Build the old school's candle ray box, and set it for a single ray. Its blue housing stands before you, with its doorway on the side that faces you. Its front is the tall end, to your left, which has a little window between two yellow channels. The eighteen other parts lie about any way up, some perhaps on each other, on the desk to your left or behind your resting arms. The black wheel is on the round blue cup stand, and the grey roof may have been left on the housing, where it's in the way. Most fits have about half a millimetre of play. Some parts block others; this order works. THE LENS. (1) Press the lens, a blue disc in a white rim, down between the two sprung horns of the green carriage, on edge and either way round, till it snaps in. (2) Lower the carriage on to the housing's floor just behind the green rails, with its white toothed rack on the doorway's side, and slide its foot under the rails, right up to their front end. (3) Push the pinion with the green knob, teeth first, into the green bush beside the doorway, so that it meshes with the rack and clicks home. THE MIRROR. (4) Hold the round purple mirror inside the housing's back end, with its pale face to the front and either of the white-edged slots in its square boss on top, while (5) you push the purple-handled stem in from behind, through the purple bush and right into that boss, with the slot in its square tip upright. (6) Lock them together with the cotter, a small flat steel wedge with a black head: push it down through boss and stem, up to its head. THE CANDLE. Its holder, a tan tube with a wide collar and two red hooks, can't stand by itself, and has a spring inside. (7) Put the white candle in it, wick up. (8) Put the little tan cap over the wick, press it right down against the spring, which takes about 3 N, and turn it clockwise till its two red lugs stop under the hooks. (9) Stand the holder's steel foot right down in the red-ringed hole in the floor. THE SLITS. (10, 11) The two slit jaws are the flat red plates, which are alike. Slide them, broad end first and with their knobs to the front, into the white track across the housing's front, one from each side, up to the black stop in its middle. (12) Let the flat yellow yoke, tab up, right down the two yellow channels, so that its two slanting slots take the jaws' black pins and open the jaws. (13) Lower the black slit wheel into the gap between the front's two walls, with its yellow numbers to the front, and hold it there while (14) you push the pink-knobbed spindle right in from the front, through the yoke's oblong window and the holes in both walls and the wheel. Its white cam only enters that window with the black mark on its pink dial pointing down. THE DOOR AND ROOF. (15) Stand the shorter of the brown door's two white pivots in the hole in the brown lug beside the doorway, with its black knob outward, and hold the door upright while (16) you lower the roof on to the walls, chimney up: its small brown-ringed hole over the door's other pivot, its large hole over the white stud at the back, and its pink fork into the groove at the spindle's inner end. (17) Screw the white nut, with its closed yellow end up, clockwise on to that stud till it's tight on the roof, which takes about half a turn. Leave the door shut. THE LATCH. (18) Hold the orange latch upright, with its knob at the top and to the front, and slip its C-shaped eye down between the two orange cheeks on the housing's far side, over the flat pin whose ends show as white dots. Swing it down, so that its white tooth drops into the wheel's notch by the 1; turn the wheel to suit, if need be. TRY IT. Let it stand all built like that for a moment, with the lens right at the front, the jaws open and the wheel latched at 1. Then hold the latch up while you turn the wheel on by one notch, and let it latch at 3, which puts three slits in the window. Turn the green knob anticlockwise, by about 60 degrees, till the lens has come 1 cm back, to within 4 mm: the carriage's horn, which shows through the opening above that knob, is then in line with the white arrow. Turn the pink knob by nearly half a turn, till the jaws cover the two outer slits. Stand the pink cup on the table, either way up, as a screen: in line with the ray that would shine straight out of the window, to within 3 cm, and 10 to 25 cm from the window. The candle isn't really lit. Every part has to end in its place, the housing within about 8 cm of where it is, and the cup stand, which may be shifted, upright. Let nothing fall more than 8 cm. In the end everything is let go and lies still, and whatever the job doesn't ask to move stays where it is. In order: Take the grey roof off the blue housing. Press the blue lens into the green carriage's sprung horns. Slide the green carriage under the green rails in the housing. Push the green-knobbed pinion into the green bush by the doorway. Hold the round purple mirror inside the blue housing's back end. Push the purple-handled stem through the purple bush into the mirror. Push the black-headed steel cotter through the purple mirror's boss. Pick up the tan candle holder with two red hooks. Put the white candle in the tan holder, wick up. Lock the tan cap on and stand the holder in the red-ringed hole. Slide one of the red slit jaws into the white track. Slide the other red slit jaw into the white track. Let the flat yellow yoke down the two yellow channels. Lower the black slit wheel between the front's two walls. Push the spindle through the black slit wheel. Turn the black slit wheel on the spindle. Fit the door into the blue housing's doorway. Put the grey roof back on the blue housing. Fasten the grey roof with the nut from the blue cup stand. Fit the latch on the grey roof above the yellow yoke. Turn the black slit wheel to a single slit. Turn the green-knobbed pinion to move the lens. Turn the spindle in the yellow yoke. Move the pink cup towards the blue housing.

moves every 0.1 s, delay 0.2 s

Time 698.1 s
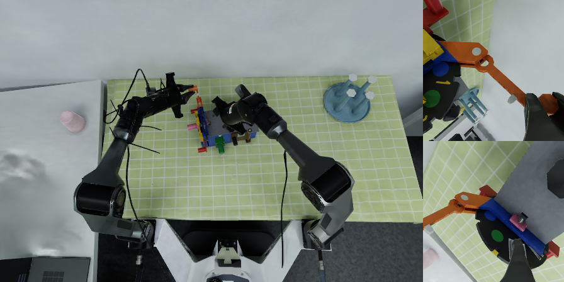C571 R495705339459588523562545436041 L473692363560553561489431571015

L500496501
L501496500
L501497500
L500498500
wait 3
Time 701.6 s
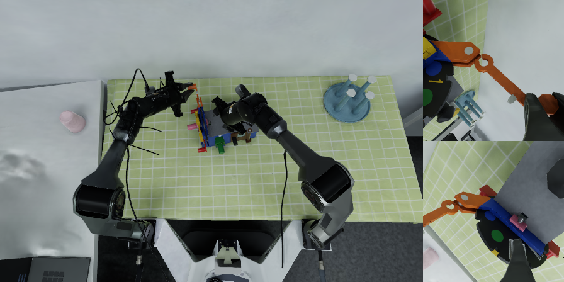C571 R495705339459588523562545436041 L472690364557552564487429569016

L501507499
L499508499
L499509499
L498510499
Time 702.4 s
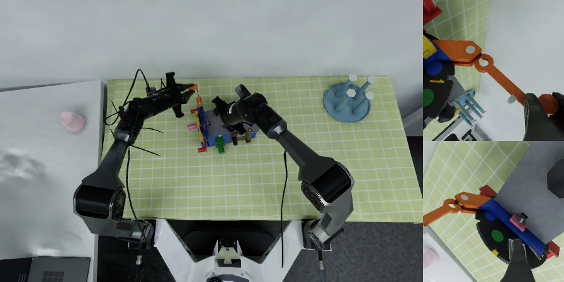C571 R495705339459588523562545436041 L473691364558551564488428569016

L499508500
L498508500
L498508500
L499508499
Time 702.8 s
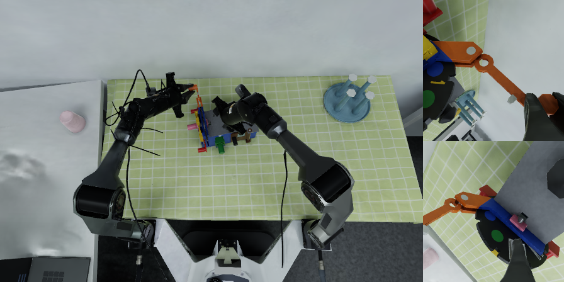C571 R495705339459588523562545436041 L473691364558551564488428569016

L500507499
L500506499
hold
hold
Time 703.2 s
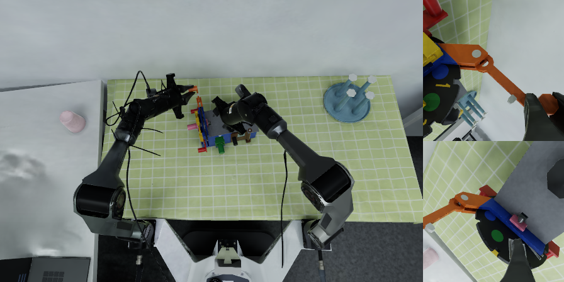C571 R495705339459588523562545436041 L473693363558552563487429570016

hold
L500501500
L501503500
L501505500
L501506500
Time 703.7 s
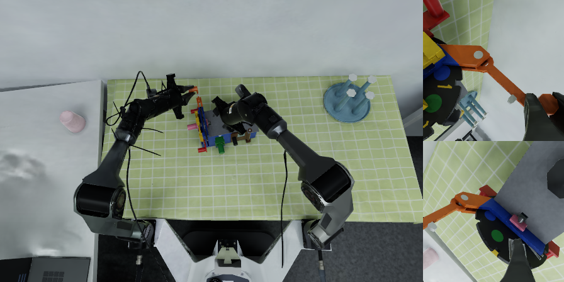C571 R495705339459588523562545436041 L473694363558552563488429570016

L500506500
L500506501
L500505501
L500503501
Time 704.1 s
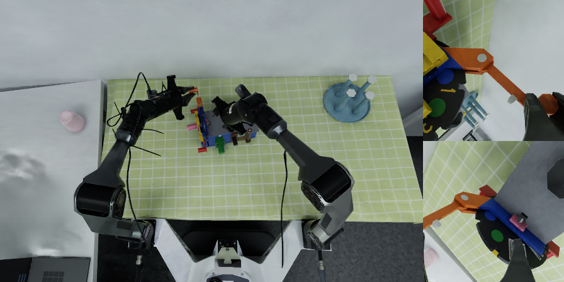C571 R495705339459588523562545436041 L473695363558552563488429570016

hold
hold
hold
L499502500
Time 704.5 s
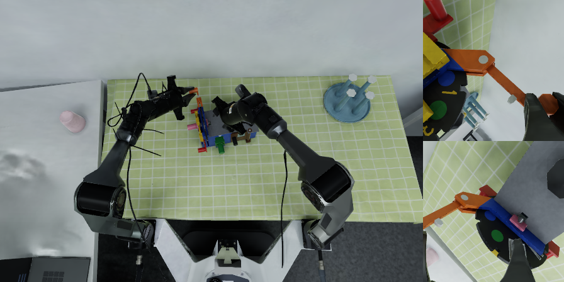C571 R495705339459588523562545436041 L473696363558552563488429569016

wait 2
L501502494499500500509
L502503487
L504504481
L506506477
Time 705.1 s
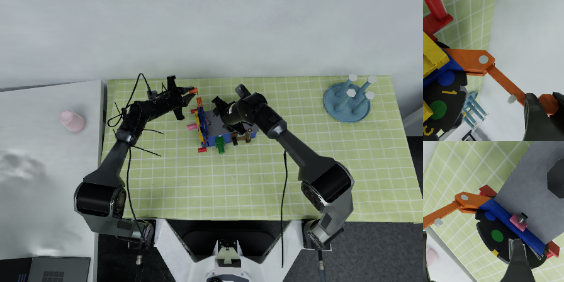C571 R495705339459588523562545436041 L473696363557551564486429569016

L507509475
L509511474498503500500
L509511478497503500500
L510513479497504500500
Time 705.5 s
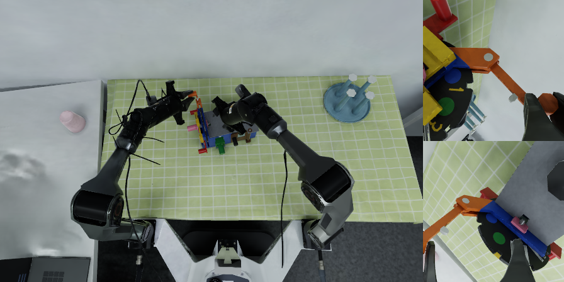C571 R495705339459588523562545436041 L472696359555550567485427567017

L510515480496504500509
L509517480496504500500
L508516483496504500500
L506516485496503500500
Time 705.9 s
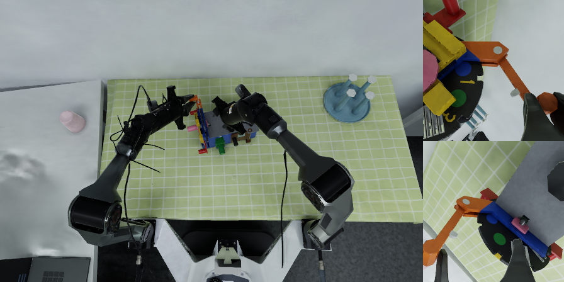C571 R495705339459588523562545436041 L473696355555550567485427566017

L505516487496503500500
L506517487496502500500
L505515489497502501500
L504510492
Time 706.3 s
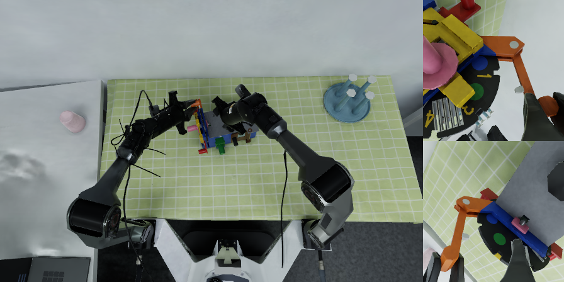C571 R495705339459588523562545436041 L474699352556551565486428568017

L503502497
L502500498
L502499499
L502499499
